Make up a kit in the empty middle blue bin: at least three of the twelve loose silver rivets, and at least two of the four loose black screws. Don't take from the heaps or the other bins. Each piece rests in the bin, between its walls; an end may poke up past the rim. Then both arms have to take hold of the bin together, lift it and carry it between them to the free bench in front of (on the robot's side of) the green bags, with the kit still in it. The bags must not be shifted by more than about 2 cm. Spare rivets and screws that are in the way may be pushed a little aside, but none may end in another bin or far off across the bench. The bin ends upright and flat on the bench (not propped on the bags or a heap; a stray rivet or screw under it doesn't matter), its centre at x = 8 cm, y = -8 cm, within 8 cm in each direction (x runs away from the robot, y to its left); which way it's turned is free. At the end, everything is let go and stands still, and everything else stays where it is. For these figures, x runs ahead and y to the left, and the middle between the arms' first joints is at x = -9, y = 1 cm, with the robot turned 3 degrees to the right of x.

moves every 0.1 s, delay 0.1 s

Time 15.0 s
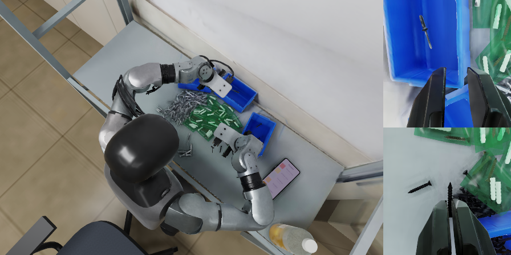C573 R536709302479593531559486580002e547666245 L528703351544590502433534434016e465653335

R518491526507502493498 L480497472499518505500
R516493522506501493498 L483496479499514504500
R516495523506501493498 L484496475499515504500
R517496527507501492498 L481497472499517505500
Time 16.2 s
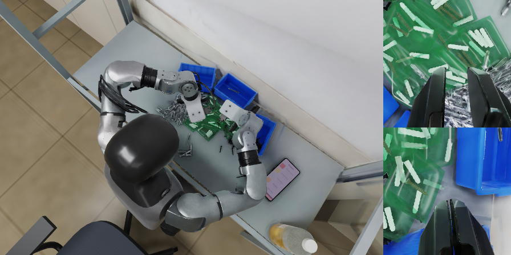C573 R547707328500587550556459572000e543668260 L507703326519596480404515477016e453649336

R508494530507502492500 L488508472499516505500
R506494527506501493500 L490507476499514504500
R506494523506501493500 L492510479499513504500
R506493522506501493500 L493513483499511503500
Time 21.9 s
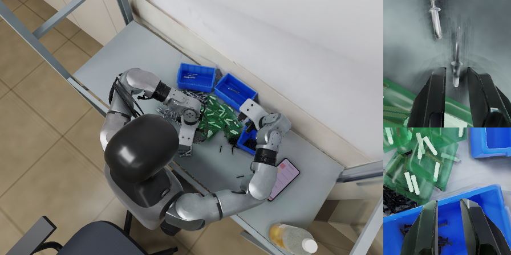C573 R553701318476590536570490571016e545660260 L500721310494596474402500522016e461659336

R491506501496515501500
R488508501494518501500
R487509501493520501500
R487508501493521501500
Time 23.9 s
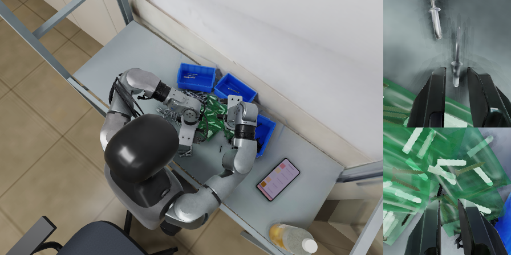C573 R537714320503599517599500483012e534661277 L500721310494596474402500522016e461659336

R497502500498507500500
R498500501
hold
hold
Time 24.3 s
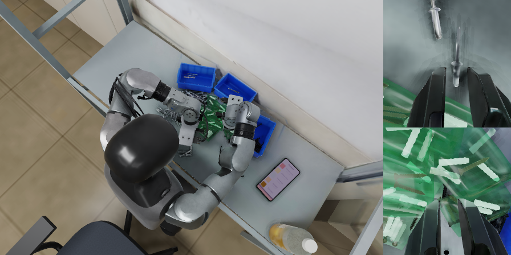C573 R536715320503599514597501474012e532663278 L500721310494596474402500522016e461659336

hold
hold
hold
hold
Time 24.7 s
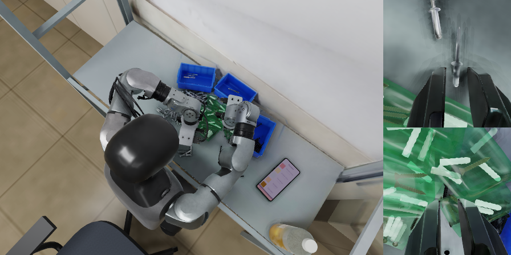C573 R536715320503599514597500474012e532663279 L500721310494596474402500522016e461659336

hold
hold
hold
R499503500
R498506500
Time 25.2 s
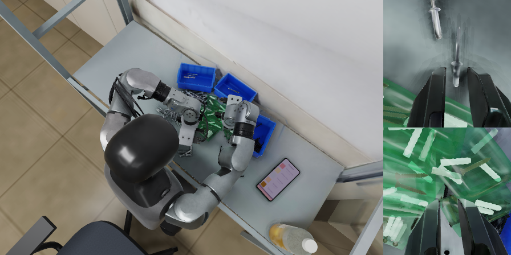C573 R536715320504599514597500475012e532662279 L500721310494596474402500522016e461659336

R499507500
R500508500
R500509499
R499510499
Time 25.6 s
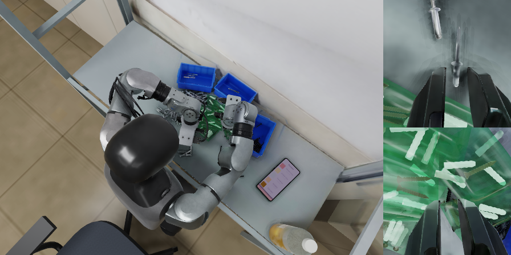C573 R535716320504599515597500475012e532663279 L500721310494596474402500522016e461659336

R500510498
R500510499
R501509499
R501509499
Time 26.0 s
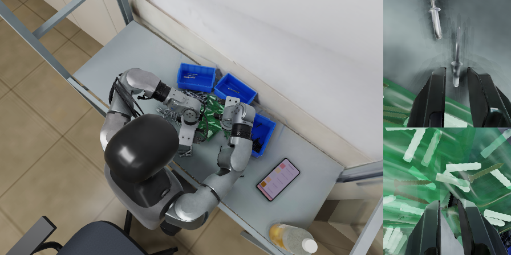C573 R535719320504599515597500475012e532665279 L500721310494596474402500522016e461659336

R501510498
R500508498
R501504498
R500503498
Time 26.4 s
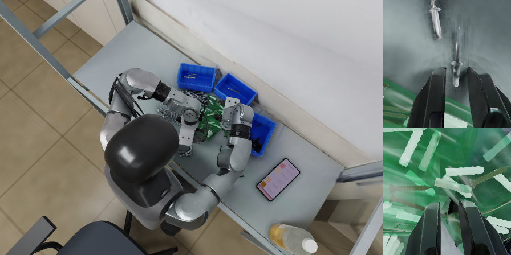C573 R535721321504599515597500475012e532666279 L500721310494596474402500522016e461659336

R500503498
R501502498
R500502498
R500502498
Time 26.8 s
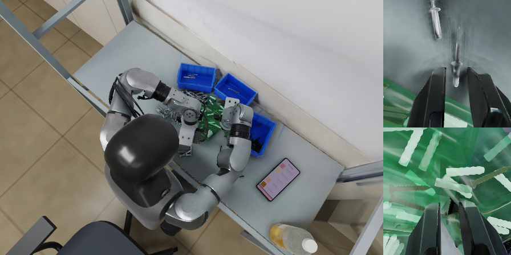C573 R535721321504599515597500475012e532666279 L500721310494596474402500522016e461659336

R500502498
R501501498
R500500500
hold
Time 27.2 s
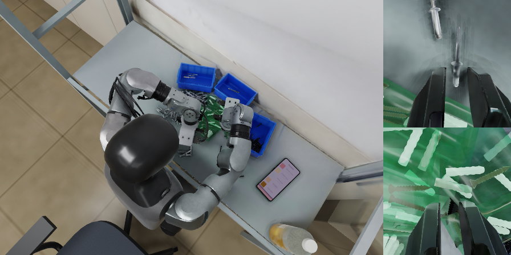C573 R535721321504599515597500475012e532666279 L500721310494596474402500522016e461659336

hold
hold
hold
R500500500500499500488
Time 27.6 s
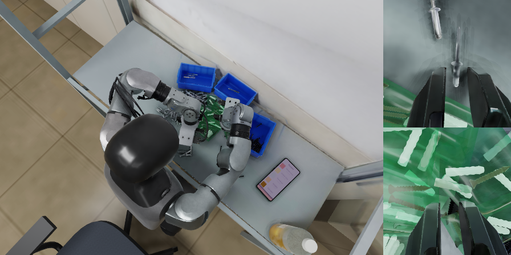C573 R535721320503599514597500475012e531666279 L500721310494596474402500522016e461659336

R500500500500500500488
hold
hold
hold
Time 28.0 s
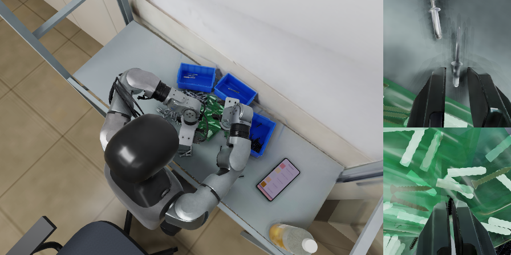C573 R535721321503599514597500475002e531665279 L500721310494596474402500522016e461659336

hold
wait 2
R500490500502499499498
R500481500504498498498
R498464505510495497498
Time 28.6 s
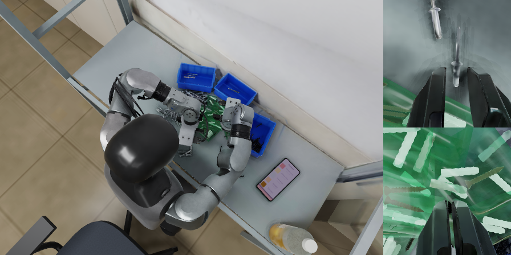C573 R536720320506599514597498475002e532666278 L500721310494596474402500522016e461659336

R498453511516492495498
R503454523520490493498
R508460533521489492498
R516474539519491490498
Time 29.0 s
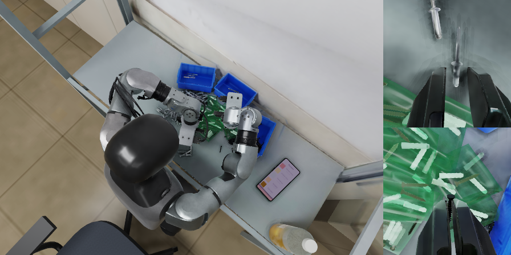C573 R537708324510595531598495482002e536665275 L500721310494596474402500522016e461659336

R522484542518493490498
R518492534514494491498
R518495534514493491498
R519495536515493492498e497494504
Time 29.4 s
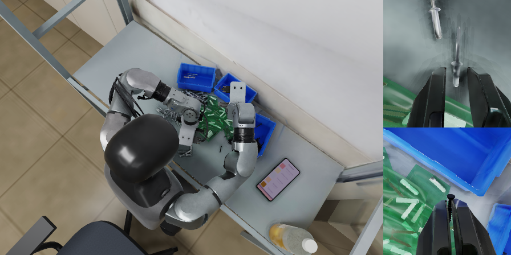C573 R543704335515587548599489489002e536662275 L500721310494596474402500522016e461659336

R518494533514495492498
R516495532515494492498
R513497531516492491498
R510497524513493493498
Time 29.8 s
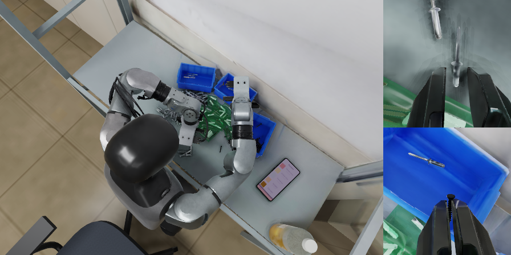C573 R549705346518577562598483493002e535662276 L500721310494596474402500522016e461659336

R506504516508496495498
R503508512504498498498
R501512510
R502507508
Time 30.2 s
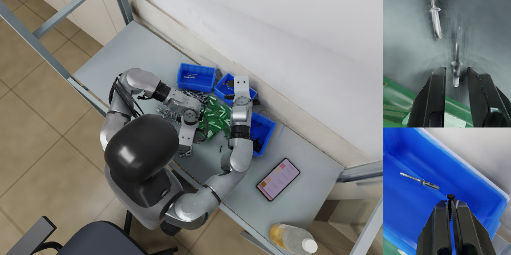C573 R551708351518571568598479495002e533665277 L500721310494596474402500522016e461659336

R502505506
R502504505
R501503506
R501504506
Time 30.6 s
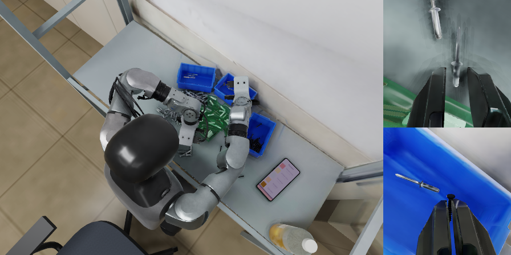C573 R551712352519570569598480495002e530666280 L500721310494596474402500522016e461659336

R502504506
R502502506
R502499505
R502496504
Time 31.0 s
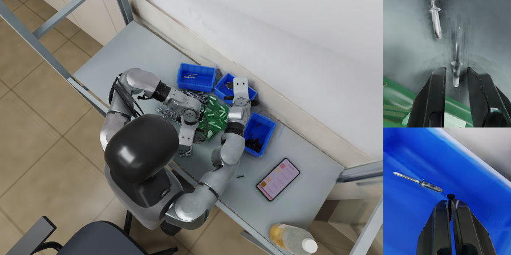C573 R552715353518571568598480494002e527667282 L500721310494596474402500522016e461659336

R501494504
R499493504
R499494504
R498494504
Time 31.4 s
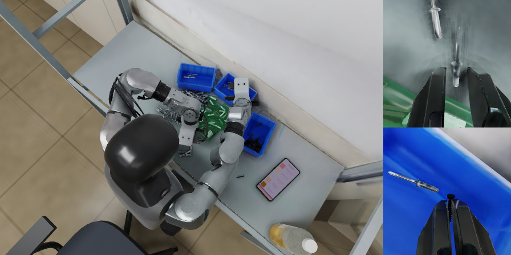C573 R552715353519570569598480494002e526667282 L500721310494596474402500522016e461659336

R500496502
R500497502
R500498501
hold
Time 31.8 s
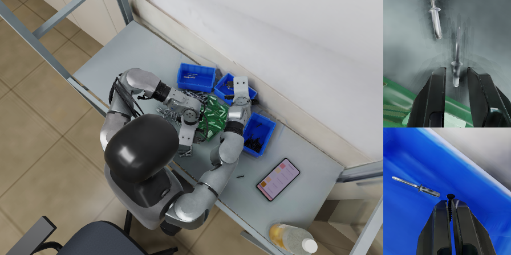C573 R552714354519570569598479495002e526667283 L500721310494596474402500522016e461659336

hold
hold
hold
hold
R500501500499501500516 L499501501500500501483
